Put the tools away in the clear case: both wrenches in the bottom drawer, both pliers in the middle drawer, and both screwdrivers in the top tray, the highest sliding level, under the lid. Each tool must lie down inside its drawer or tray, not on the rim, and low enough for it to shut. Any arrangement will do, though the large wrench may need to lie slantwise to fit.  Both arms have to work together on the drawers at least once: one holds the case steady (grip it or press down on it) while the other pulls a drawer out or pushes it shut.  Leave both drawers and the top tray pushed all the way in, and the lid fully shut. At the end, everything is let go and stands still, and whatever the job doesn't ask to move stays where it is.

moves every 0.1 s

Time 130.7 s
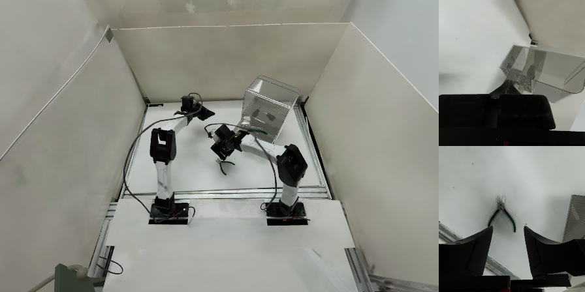C559 R497714368465588533564497577060 L483701437564547561541412526000

R488484504502500506500
R488484504502500506500
R488484504502500506500
R488484504502500506500
R488484504502500506500
R488484504502500506500
R489486504502500506500
R492491502501500504500
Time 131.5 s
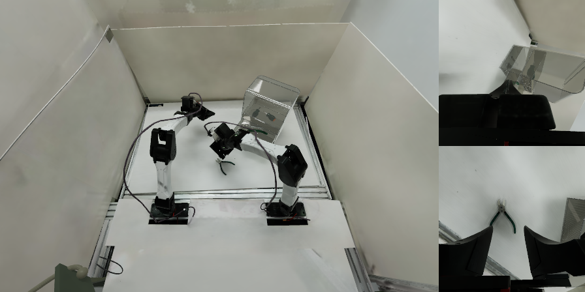C559 R496711369463587534565497576060 L483701437564547561541412526000

R494495500501500503500
R495495500
R495495500
R495496500
R495496500
R495495500
R495495500
R495495500
R496496500
R496496500
R496496501
R496496501
R491509499500499503500
R485523498499498503500
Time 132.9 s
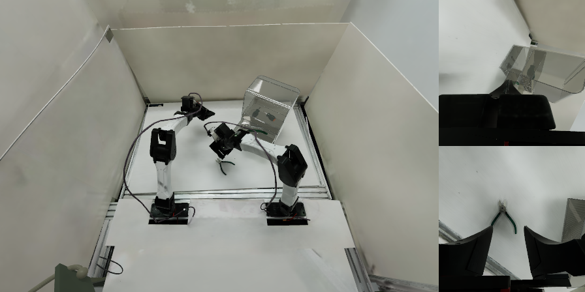C559 R494711369462586535565498576060 L483701437564547561541412526000

R485527497499498502500
R485541494497497501500
R486549493497498500500
R488541494497498501500
R490537496498498502500
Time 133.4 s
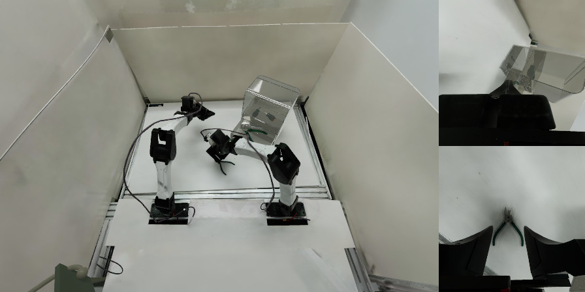C559 R489724368462587532563499578060 L483701437564547561541412526000

R493533497499499503500
R496532498
R498534497
R499532497
R500529496
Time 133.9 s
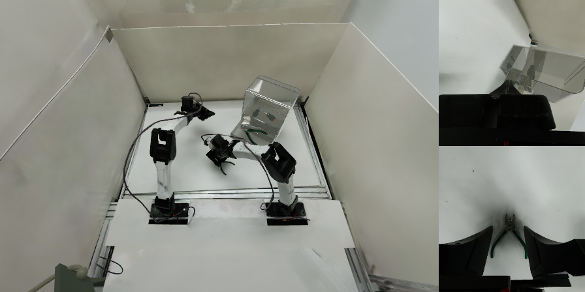C559 R489733368460586532563500578060 L483701437564547561541412526000

R500525496
R501522495
R502521495
R504523493
R506523491497499498460
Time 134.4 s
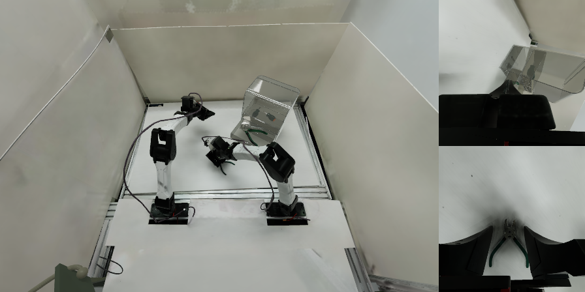C559 R487735369457583535563500578054 L483701437564547561541412526000

R508523489496499497460
R510523487495499496460
R510523486494498496477
R511523486494498496480
R511523486494498496485
